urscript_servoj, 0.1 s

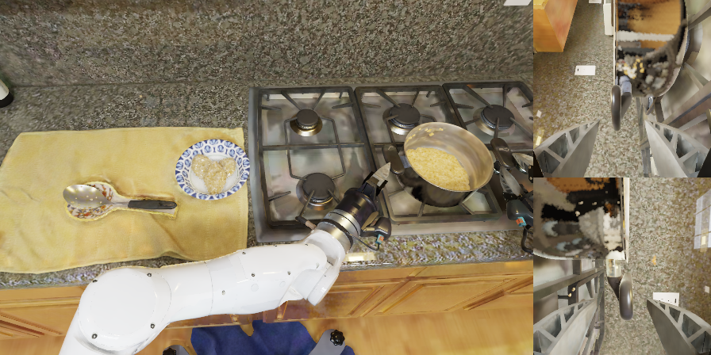R joints 27 -18 -84 -55 17 -34 -44, 563 -625 135, 99 8 -7, 7 1 100, 46. L joints 4 -92 23 -77 -16 31 23, 568 -327 132, 69 -72 -8, -5 5 -100, 45. Camera 171 -8 770, 54 -7 -84, -10 -99 2
servoj([0.4710, -0.3210, -1.4697, -0.9628, 0.2962, -0.5983, -0.7707]) # right
rq_move(117) # right
servoj([0.0694, -1.6047, 0.4055, -1.3375, -0.2719, 0.5392, 0.3999]) # left
rq_move(121) # left

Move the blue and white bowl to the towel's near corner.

servoj([0.6184, -0.2490, -1.5491, -1.0244, 0.2165, -0.5781, -0.7563]) # right
servoj([0.0437, -1.4870, 0.4108, -1.5123, -0.2744, 0.5975, 0.4229]) # left
rq_move(118) # left
